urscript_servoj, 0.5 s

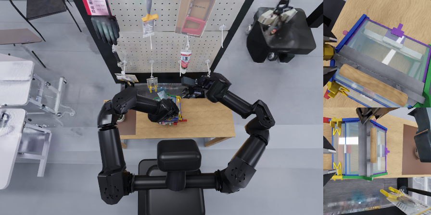R joints -75 -45 78 -97 -30 42 60, 496 -112 312, -1 50 -87, 100 3 0, 25. L joints -110 8 -130 -107 -154 -22 47, 369 -12 238, 0 0 -100, 47 -88 0, 39. Camera 63 48 1354, 32 -1 -95, -3 -100 0
servoj([-1.3089, -0.7852, 1.3570, -1.6938, -0.5170, 0.7250, 1.0531]) # right
rq_move(195) # right
servoj([-1.9126, 0.1462, -2.2679, -1.8692, -2.6810, -0.3892, 0.8151]) # left
rq_move(162) # left

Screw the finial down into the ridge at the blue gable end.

rq_move(194) # right
servoj([-1.7020, 0.1830, -1.9634, -1.8782, -2.3322, -1.0854, 0.6601]) # left
rq_move(159) # left
